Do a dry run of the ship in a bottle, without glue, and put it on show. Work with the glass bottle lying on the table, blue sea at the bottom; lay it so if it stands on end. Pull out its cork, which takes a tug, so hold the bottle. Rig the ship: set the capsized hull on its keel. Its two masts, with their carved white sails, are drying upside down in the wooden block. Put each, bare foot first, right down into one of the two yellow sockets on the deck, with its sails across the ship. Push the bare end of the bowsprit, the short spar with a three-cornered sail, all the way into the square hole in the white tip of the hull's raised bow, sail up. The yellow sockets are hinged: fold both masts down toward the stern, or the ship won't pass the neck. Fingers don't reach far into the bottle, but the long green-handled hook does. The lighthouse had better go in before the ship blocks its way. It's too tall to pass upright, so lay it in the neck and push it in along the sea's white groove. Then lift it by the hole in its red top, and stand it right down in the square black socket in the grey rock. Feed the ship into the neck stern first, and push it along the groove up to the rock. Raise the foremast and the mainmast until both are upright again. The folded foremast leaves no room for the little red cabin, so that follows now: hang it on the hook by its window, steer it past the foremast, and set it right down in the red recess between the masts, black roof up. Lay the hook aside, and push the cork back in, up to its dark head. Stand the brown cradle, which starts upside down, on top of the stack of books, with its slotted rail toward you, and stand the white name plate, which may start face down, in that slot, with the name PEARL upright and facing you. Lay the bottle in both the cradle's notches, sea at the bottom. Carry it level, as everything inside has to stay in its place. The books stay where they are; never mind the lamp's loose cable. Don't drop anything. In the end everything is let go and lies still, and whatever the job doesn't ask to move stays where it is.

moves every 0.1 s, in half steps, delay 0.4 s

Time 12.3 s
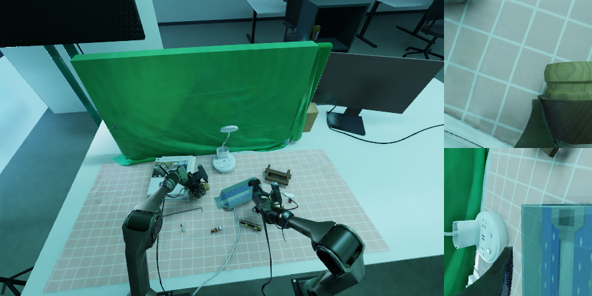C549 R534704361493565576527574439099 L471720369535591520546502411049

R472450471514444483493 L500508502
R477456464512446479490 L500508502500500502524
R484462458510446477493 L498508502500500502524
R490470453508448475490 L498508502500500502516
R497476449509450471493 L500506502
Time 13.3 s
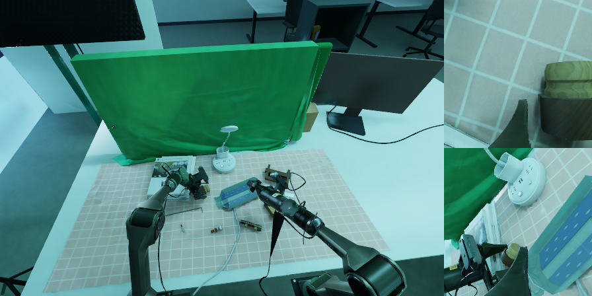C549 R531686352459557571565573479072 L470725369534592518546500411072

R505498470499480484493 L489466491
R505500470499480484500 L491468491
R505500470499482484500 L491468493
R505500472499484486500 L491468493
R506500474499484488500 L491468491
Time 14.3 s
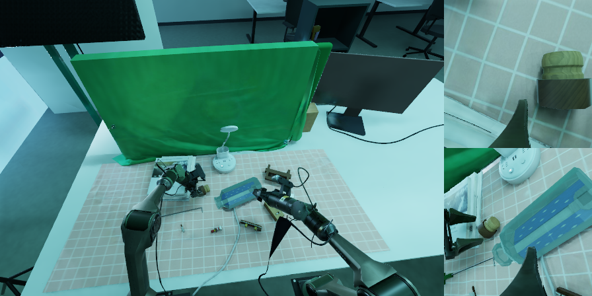C549 R537686344457565562581559495061 L467717369534592519546501411072

R493498485500492496500 L498486496
R491498485500492496500 L499486494
R493498489500494498500 L498488496
R495500491 L498492498
R495500493
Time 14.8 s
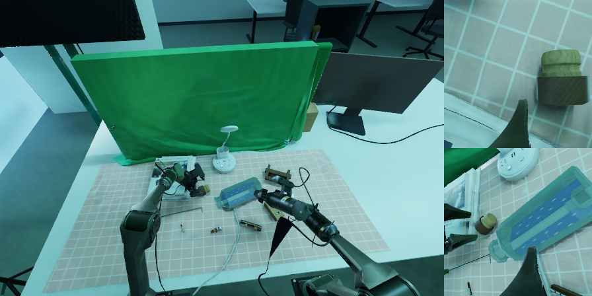C549 R538687343457566562582557497061 L467716369534592519546501411072

R496500498
hold
hold
hold
R513502489499494490493 L509504471502494496495
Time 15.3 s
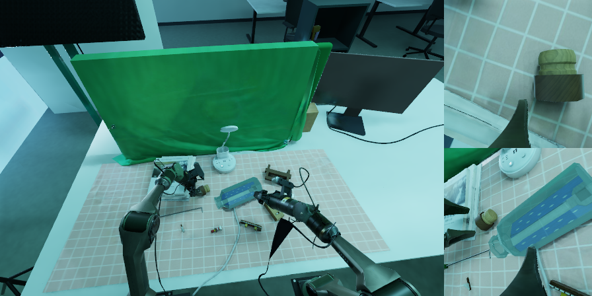C549 R537686341456566561583556498061 L466714368534592518546501411072

R526506478498488482493 L515506443507490495495
R537508471496486476500 L523512424509486491500
R530506483497492484500 L523510448509490493500
R536506481498492482493 L523510448509488493495
R544508478498492478493 L522510438509486491495
R553510473496490474500 L523512424509484491500
R557514469495490469493 L523512420511482491495
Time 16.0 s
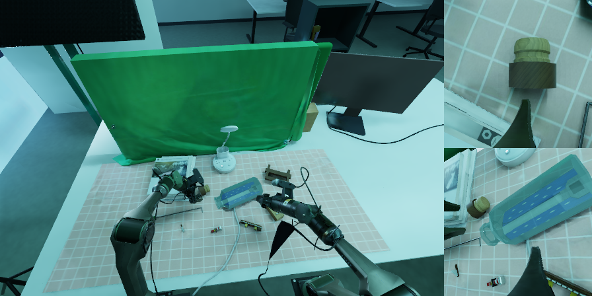C549 R540687338458571557587548504054 L467714359535591522550501414068

R561514467495492469493 L524512418511482491495
R563514468495492469500 L521514420511480491500
R565512468493494469494 L521514420511478491500
R567512466491496469494 L521512420511478491500
R568512464491496469500 L519512419509478491500
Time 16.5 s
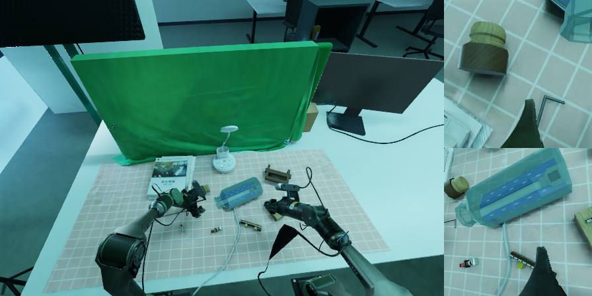C549 R548689332466578552593534510043 L471715344537588530558504419060

R572510464491498469493 L527512424509476489500
R572508462491500469493 L535514427511476489500
R572508462489500471500 L541514429511474489500
R551506474492502479500 L549512448513476489500
R529504487495502489500 L533508469509478495500
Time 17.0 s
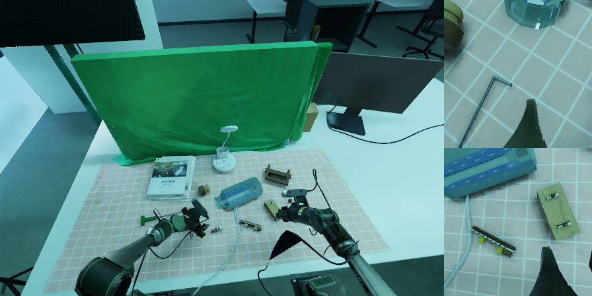C549 R560691325480586547598514515035 L476716326538583541568505427059

R512502497 L540508478508476497500
R508502499 L545518472508476499500
R506502501 L560522479508476499500
R506500501 L567518492510476497500
R504500500 L574512501511474495500
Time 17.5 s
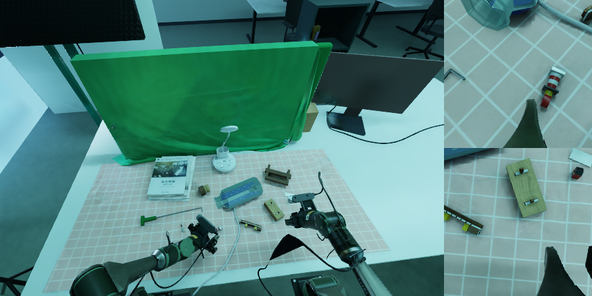C549 R570692320493590542599501516030 L487717315539576553578503437059

L578510505511474493500
L578512507513476493500
L576512507512478495500
L576512507512478495500
L576510505512478497500
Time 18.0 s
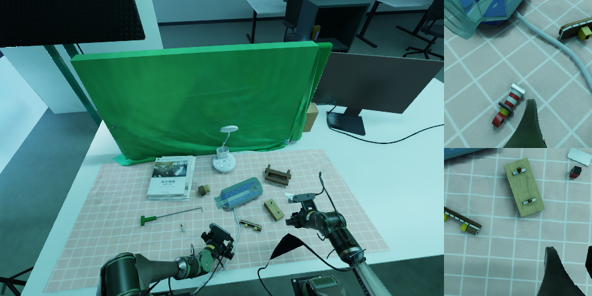C549 R570692320493590542599501515030 L502719311534571562586503449059

L570512504510480497500
L544510504508484499500
L534512503508486501500
L530512503508488503500
L530512503508490503500
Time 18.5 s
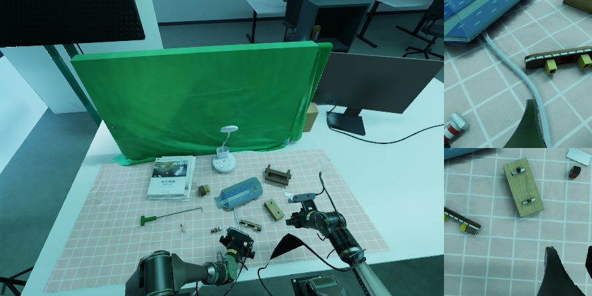C549 R570692320493591542599500515030 L520720312530564571592500461059

L524510502506492503500
L518510502506492505500
L514510499506494505500
L512512499505494507500
L510512499505496507500
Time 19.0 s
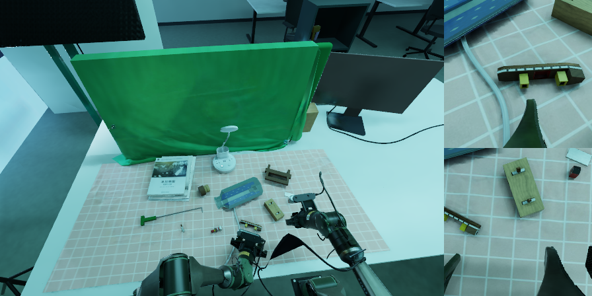C549 R570692320493591542599500515030 L530720313526561575595498469059

L510510499505496507500
L508510499505496507500
L502510500505496507500
L496510500505498507500
L492510499503498506500
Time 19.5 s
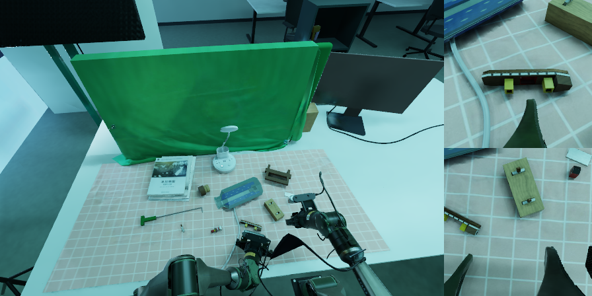C549 R570692320493591542599500515030 L534721313524559577596496472059

L492510497503498506500
L492512497503498506500
L494510499503498506500
L494508499501500506500
L496504500
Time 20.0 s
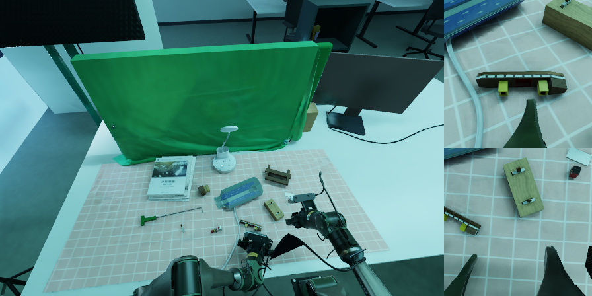C549 R570692320493591542599500515030 L536721314524559578596496473059

hold
hold
hold
L503508512500500500493
L506516525500498498493
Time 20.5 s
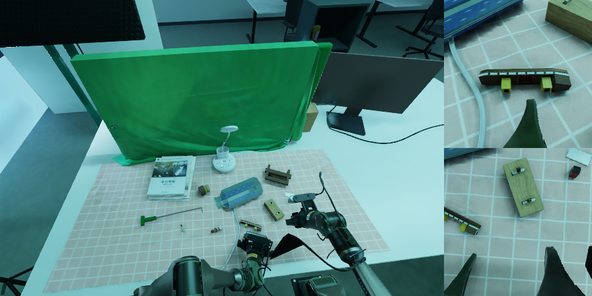C549 R570692320493591542599500515030 L535722313522558578596499474059

L509520535500498498493
L511518537
L515518537498502496495
L517518534
L516514524498504496495
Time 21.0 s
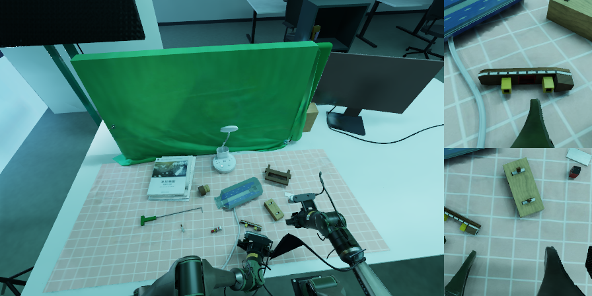C549 R570692320493591542599500515030 L535723315521558579597501474052

L511508511
L508502505
L508500503
L508500503
L508500503
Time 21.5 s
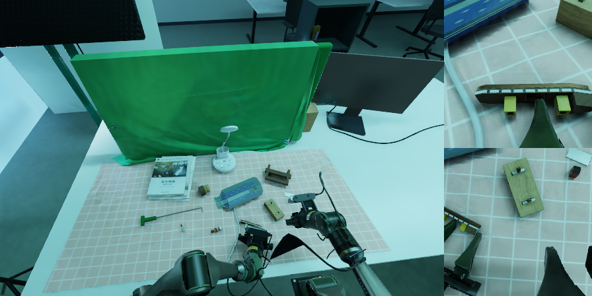C549 R570692320493591542599500515030 L536727321520558579597501475044

L506500503498500498495
L504500500498500498495
hold
hold
hold
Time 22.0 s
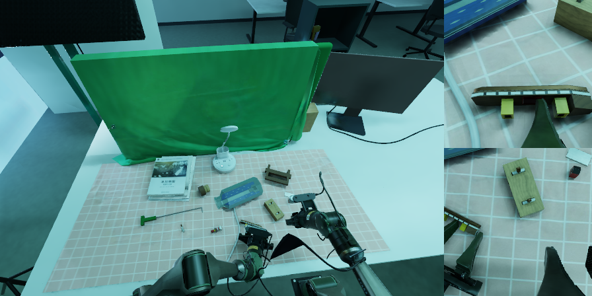C549 R570692320493591542599500515030 L537727322521558579597500474042

hold
L498500500500500500480
L498500500500500500480
L498500500500500500489
L498500500500500502489
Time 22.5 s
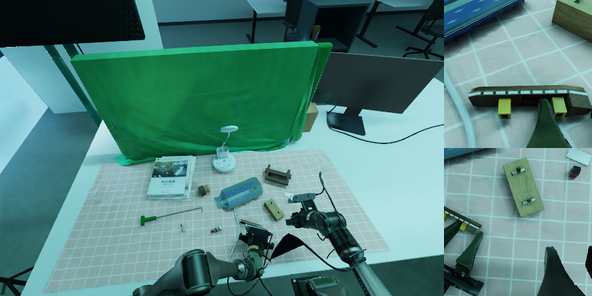C549 R570692320493591542599500515030 L537727322522558578597499474039

L498500500500500500489
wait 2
L498484498
L500468496
L500456496
L500446498
L504456498
L506468499
L506478499
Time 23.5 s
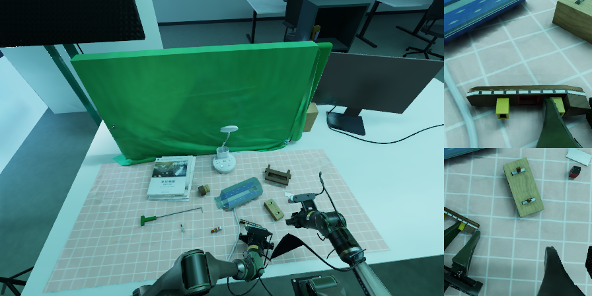C549 R570692320493591542599500515030 L537726322521559578597499474030

L506480499
L508480499
L506482499
L504488498
L500494500
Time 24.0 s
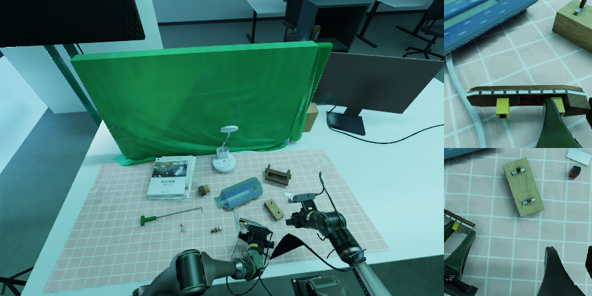C549 R570692320493591542599500515030 L536722321521559578597499474030

hold
hold
hold
hold
hold
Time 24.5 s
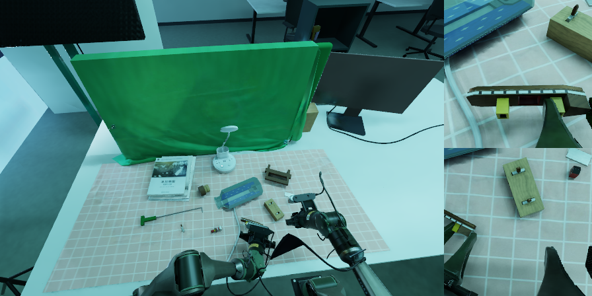C549 R570692320493591542599500515030 L538720321522559578596498474030

L494486501503512512490
L490474501506522525490
L486466501509530531490
L482470496509534535490
L489478487509540531490
L498482478509544529490
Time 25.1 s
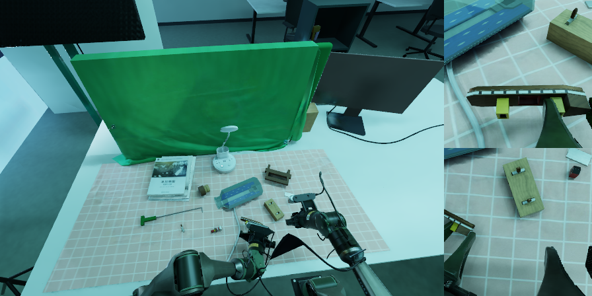C549 R570692320493591542599500515030 L537718321523558578596502471030

L507488468508546525490
L515490465508548521490
L520492458509550517490
L524494454509552515490
L527496450509552515490
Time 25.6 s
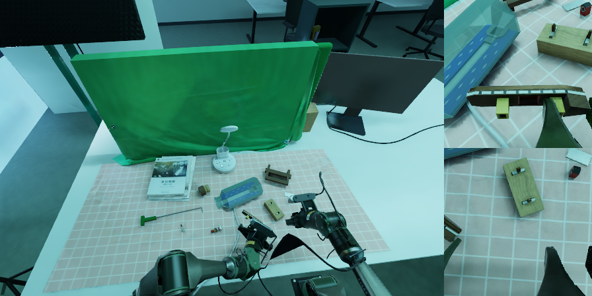C549 R570692320493591542599500515030 L536709320530557577584522451030

L527498450507552515490
L527500448507552513490
L529500444505552512490
L529502444505552511490
L527502444505552511490
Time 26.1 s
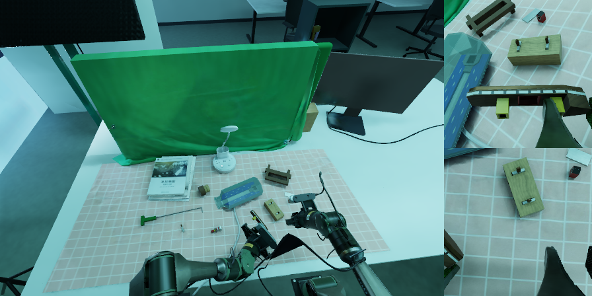C549 R570692320493591542599500515030 L539705313547555569562534430030

L527504444505552511490
L525502444505552511490
L525504444503552510490
L527504444503550510490
L519508446503548512490
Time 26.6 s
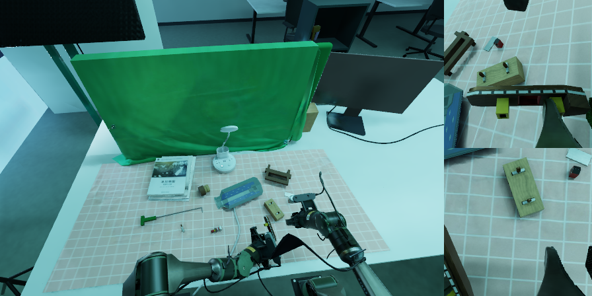C549 R570692320493591542599500515030 L545703303565555552533541415030

L511508447503546514490
L490522451504542522490
L474530453506540527490
L459538460509536533490
L447546465508532539490
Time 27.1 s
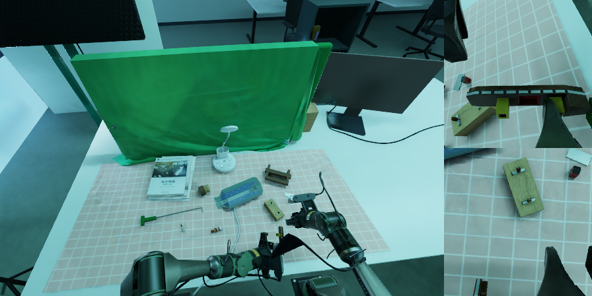C549 R570692320493591542599500515030 L550703293575558531500546411030

L433546486514524543490
L423540503518518546490
L420532523520512546490
L417526535522508546490
L416522541524506544490
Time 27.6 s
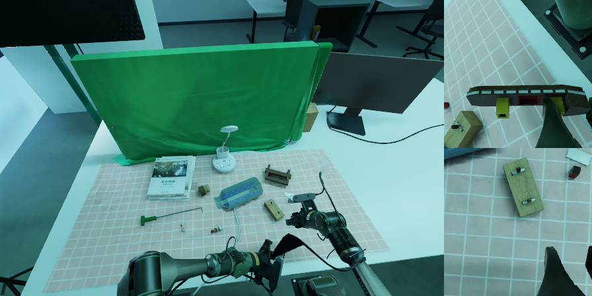C549 R570692320493591542599500515030 L546706285571569515468550419030

L418514545526504543490
L417512547526504543490
L417514547526504543490
L418514545528506543490
L420514541528508543490
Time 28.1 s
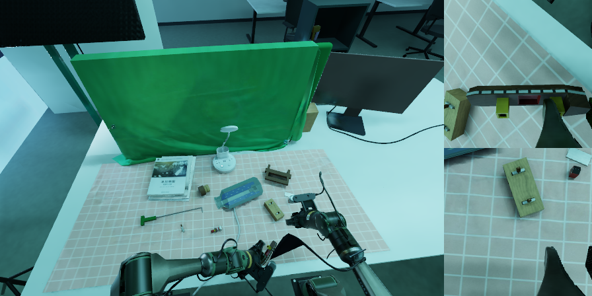C549 R570692320493591542599500515030 L532709289551583521446550433030

L416516539528508545490
L414518536526508547490
L414520536526510547490
L415520534526512547490
L417522533526514547490
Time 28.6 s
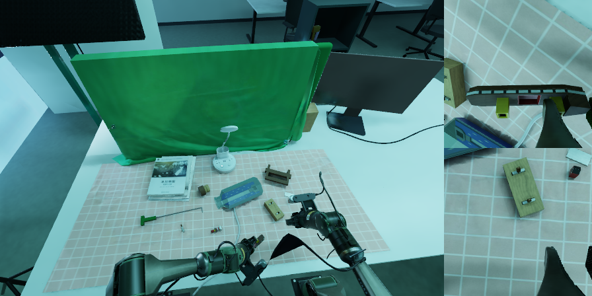C549 R570692320493591542599500515030 L519709298532588535429547448030

L419524531526516547490
L426530523522520548490
L432534516520522548490
L441540505514528545490
L448548499510530547490
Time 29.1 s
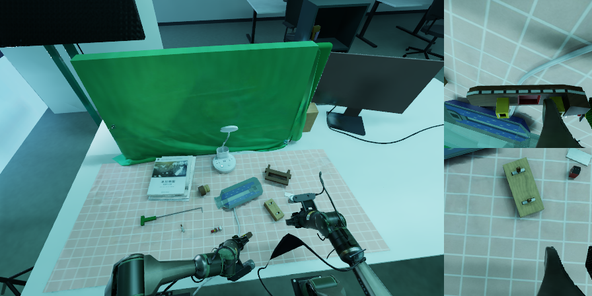C549 R570692320493591542599500515030 L506711304513586549414534463030

L456556496506524539490
L462560497505518533490
L470554501502508522490
L476546502501502514490
L480532502501498508509
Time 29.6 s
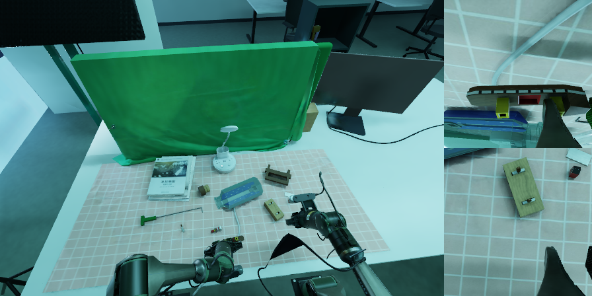C549 R570692320493591542599500515030 L497716306503583556403515483030

L478522504501496508500
L478516504501496508500
L478516504501496510500
L478516504501496510500
L478516504501496510500
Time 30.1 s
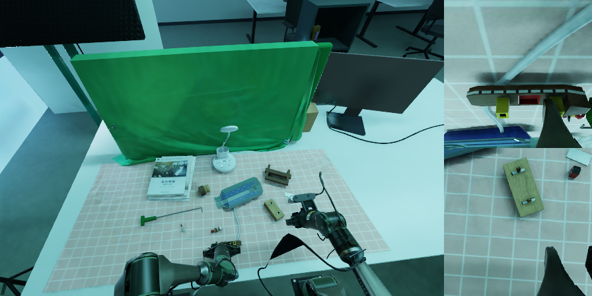C549 R570692320493591542599500515030 L496723305501582557401507491030

L480512502501496508500
L486506503501496506514
L488502503502496504506
L492502501
L494502499
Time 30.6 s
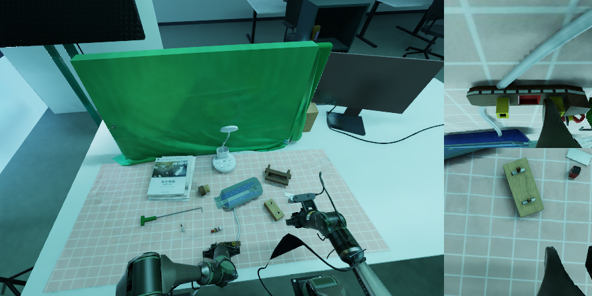C549 R570692320493591542599500515030 L495724305499582557401506490030

hold
hold
hold
L500500500500500500510
L500500500500500500510
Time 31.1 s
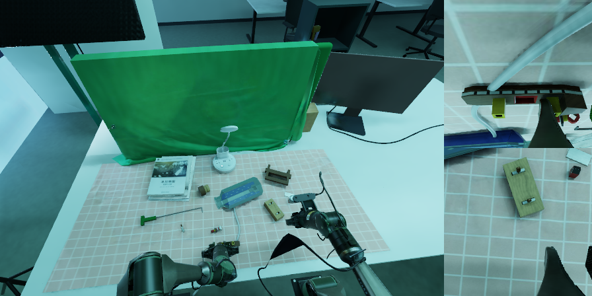C549 R570692320493591542599500515030 L493725306497582557401504489037

L500500500500500500506
hold
hold
hold
L503482488
L506466474500502500500
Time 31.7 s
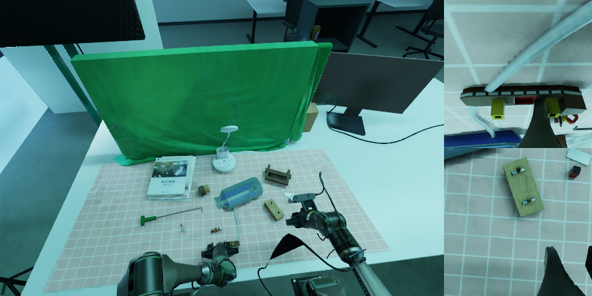C549 R570692320493591542599500515030 L493725306496582558401504488047

L507452465
L512442461
L513456473
L513472485
L513484493
L512486495499502494500
L514486495499502494500
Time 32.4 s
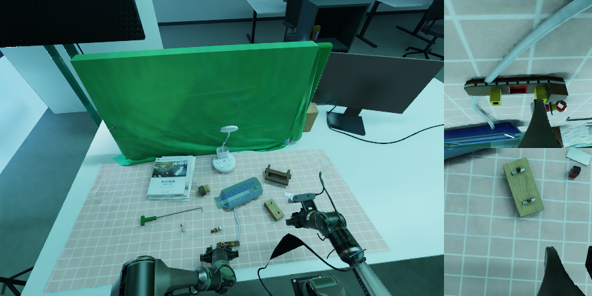C549 R570692320493591542599500515030 L492719301494581558401501488047

L514486495499502494500
L512490497
L506494499
L502498498
L502498500
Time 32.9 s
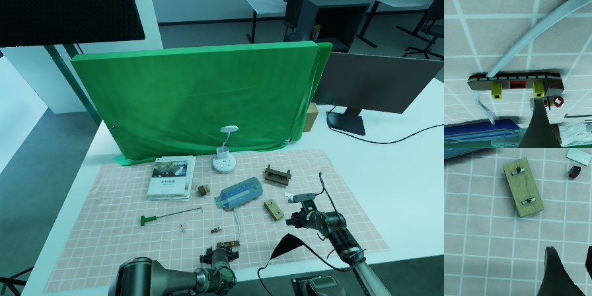C549 R570692320493591542599500515030 L493718300495581558401502488047

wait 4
R520506522509506493500 L505484509495502488495
R540512546517514486500 L509468517488502475495
R542512548518514484500 L510470517488502475492
R543512560524512482500 L512468519491504471492
R544514568528510480500 L514464521495504465492
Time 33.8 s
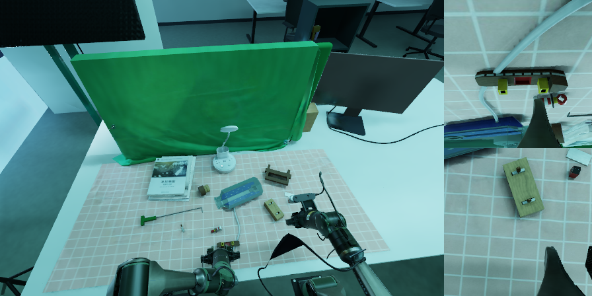C549 R571692320494590542599500514030 L494716300497582557401504489046

R535512557523506486500 L512470517497504470493
R522510564527500486500 L510472519501506468500
R513512574533492487500 L508470523501506464500
R491520576535482493500 L512466527502506456500
R467524573534472499500 L513460531504506454500
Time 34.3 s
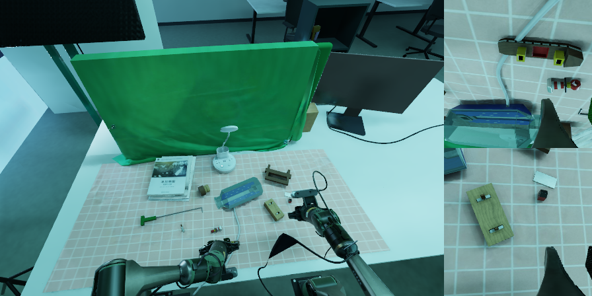C549 R579695330509584554599487505030 L496708305514583553403523489032

R441532553525464508500 L515460532506506452500
R424538535519460516500 L515460530506506452500
R415542510508458521500 L513460529506506452500
R414542496502460522500 L514460527504506452500
R438530492498472518500 L511474515503504466500
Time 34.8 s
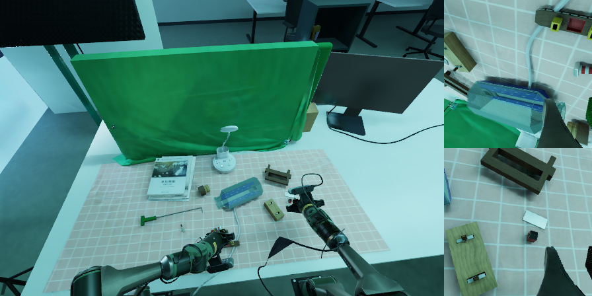C549 R580700343508570571597478510030 L498700310538575554414550491030

R440532480494474520500 L505474492499510470500
R434538470490472521500 L497472472497514468500
R446532473490478517500 L494478473494514473500
R465520483493486511500 L495474465495518469500
R485508491497494506500 L494468459495522467500
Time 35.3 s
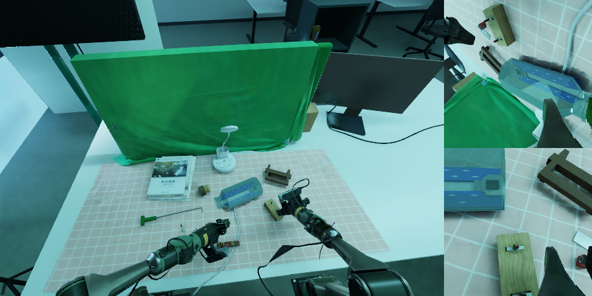C549 R566707345482565574594488533030 L500692317559558556432573496030

R493506493 L493466449494526461500
R494506495 L495468449494524459500
R496506496 L498478460495518469500
R496506496 L497484464497516472500
R498504498 L495488467496514474500
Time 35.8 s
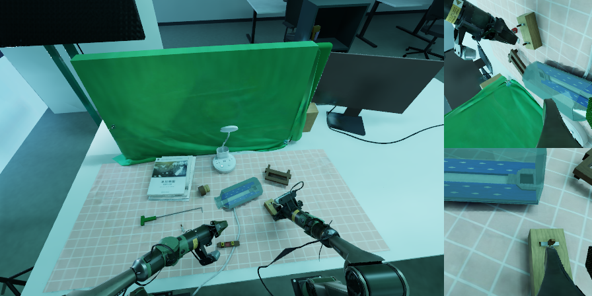C549 R559710342470566569590496543030 L498685312575543550449586503030

L493492467496514474500
L497492470498512478500
L494492475500508478500
L490492481504504478500
L488492483506502476500
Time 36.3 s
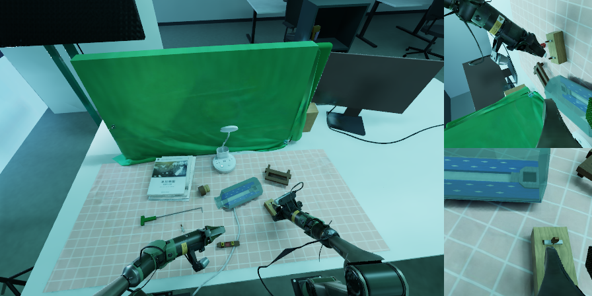C549 R559711342469566568590497544030 L496681305587527540468594506030

L487492485506502476500
L491494487504502482500
L495498491499502488500
L499502494497502494500
L500506496494500495500
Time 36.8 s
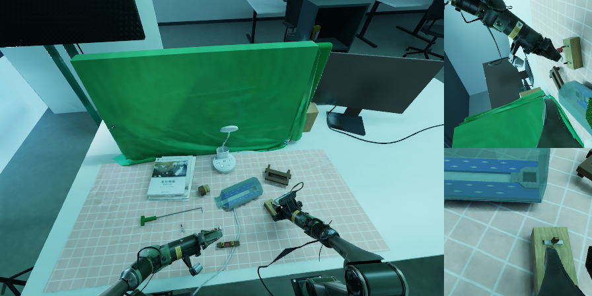C549 R559711342468566568590498544030 L495679302592514537481597511030

L500508496492500495500
L500508496492500497500
L500506496494502497500
L500504498
L500504498
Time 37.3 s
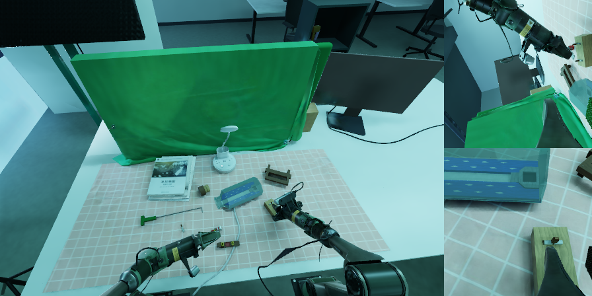C549 R559711342468566568590498544030 L494677301592507538486598515030

L500502498
hold
hold
hold
hold
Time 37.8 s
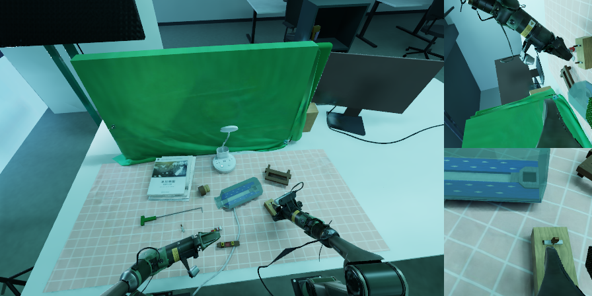C549 R559711342468566568590498544030 L494677301593506537488598513030

hold
R489514515496498500500
R477530528494494499500
R474536540494494499495
R474530542496492500495
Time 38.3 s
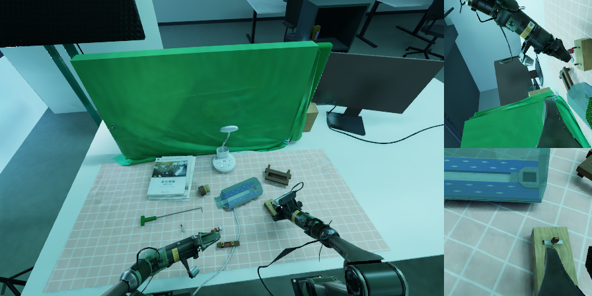C549 R559711342468566568590498544030 L494678301593507537488599512030

R481516530498494502492
R486502517500496502492
R489494509502498500495
R491494505
R491494505
